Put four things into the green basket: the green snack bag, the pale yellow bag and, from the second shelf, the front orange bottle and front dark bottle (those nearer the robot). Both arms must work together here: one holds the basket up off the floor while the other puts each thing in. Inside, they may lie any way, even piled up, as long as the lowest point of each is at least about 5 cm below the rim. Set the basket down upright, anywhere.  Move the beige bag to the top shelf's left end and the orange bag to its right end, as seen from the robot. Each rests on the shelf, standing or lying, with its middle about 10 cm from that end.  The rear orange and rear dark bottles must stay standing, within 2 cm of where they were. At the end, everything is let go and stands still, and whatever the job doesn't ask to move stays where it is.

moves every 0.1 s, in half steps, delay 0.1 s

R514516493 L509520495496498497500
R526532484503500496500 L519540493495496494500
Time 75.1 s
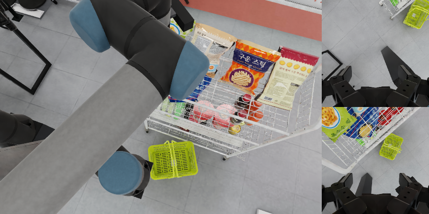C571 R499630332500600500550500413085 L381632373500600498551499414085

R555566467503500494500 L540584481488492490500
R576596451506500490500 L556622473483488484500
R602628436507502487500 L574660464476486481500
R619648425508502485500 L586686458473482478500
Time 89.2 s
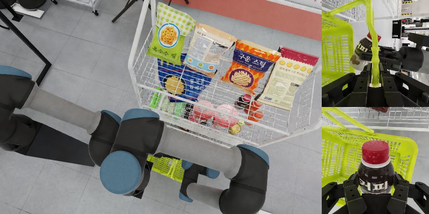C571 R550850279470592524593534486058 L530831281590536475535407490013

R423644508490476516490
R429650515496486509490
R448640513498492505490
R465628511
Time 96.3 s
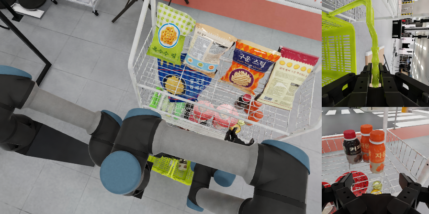C571 R608748306555542572579501439085 L530831281590536475535407490013

R536508544506498495500
R517504525
R507502514
R502502508
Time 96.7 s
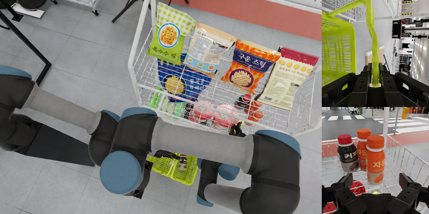C571 R614749312556538574580500440085 L530831281590536475535407490013

R500502504
R500502504
hold
R511504517 L498492501499500498490
R520506530 L498486501497498495490
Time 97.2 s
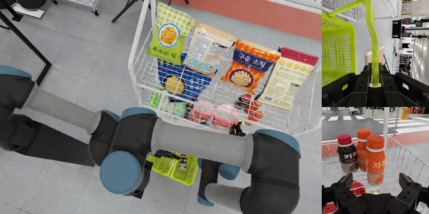C571 R615750313556537574580500440085 L530831281590536475535407490013

R533510546 L498480501497496490490
R542512559 L498474501496496488490
R548514565 L498472501495496487490
R549516569 L496472500497496486490
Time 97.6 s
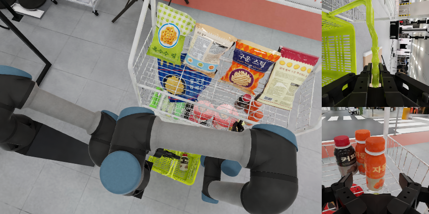C571 R618750317556537574580500440085 L530829281591533475532406491013

R546514566 L496472500496496484490
R540514560 L493474499496496484490
R528510546500500500460 L493474499494496485490
R518508531500500500460 L493474499494496485490
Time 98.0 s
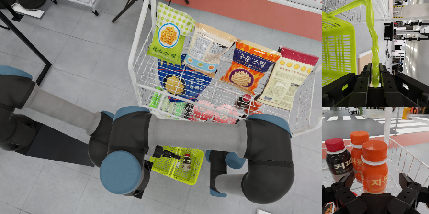C571 R624752325556537574580500440085 L530825282593527476526404493013

R509506518500500500460 L493474499495496487490
R503504510 L494472501495496487490
R501502506500500500460 L496472500497496486490
R500502504500500500460 L496472500496496484490
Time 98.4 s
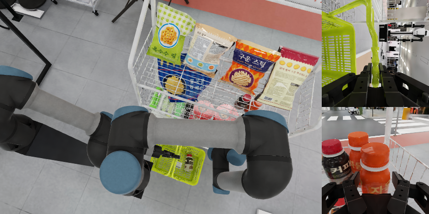C571 R626753327556537574580500440054 L529822282595521478521402495013

R499502503500500500460 L495474498496496484490
R499502503500500500460 L493474499496496484490
R499502503500500500460 L495480498496496488490
L496488500498498492490
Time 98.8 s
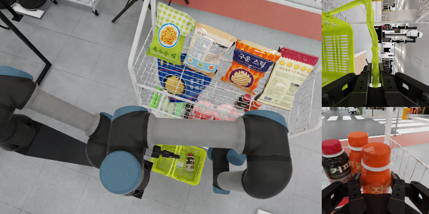C571 R626753327556537574580499440048 L529819282597515479514401497013

L496494500
L497498499
hold
hold
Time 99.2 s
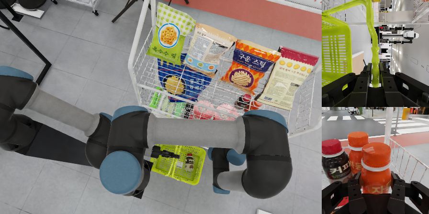C571 R626753327556537574580499440047 L529818282597512480512401498013

hold
hold
hold
hold
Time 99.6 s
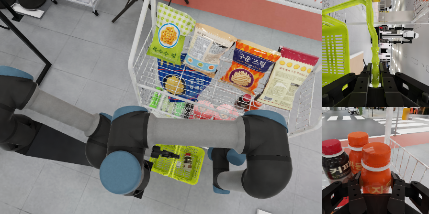C571 R626753327556537574580499440047 L529818282597512480512401498013

hold
hold
hold
hold
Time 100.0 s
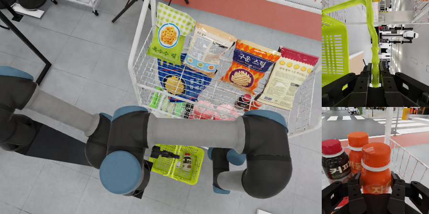C571 R626753327556537574580499440047 L528818282597512479512401498013

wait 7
R489486492
R481470481
R455462449
R434454417498500501490
R399442392494502505490
R372430379488502511490
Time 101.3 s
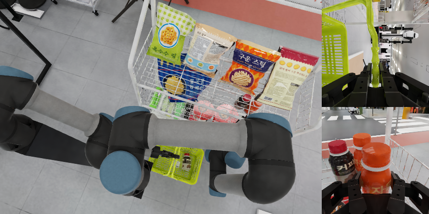C571 R621750323555538574580500440047 L528818282597512479511401498013

R348414381482504518490
R334402388476504524490
R325394393472506528490
R319390398471506531490
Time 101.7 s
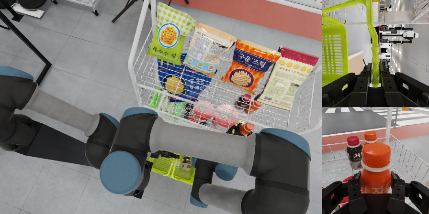C571 R604742308554547570579501439047 L528818282597512479512401498013

R319398394467504535490
R320408388463502537490
R363458389460494541490
R404506390460486544490
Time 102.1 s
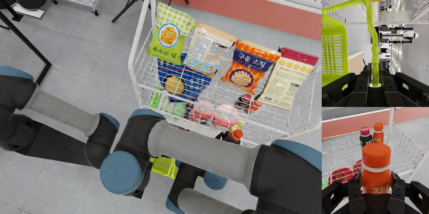C571 R586731297548561563577504437047 L528818282597512479512401498013

R476568411464480539490
R536612430468474534490
R584644449475472526490
R614662468482472521490
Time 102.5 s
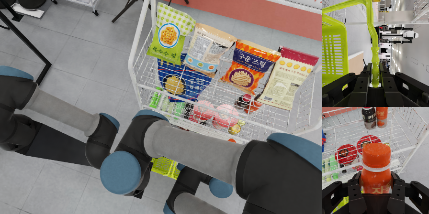C571 R578736283531579553581508441047 L528818282597512479512401498013

R620678480485470519490
R618690488488468520490
R595704491490466523490
R573714493489464526490
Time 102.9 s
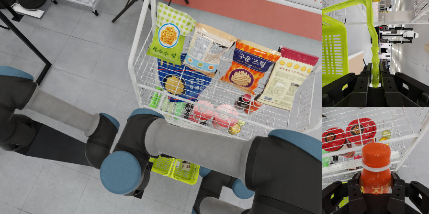C571 R590754280519584550586511450047 L528818282597512479512401498013

R534722496489462531490
R500726496489460535490
R456720498488458538490
R422712498489458540490
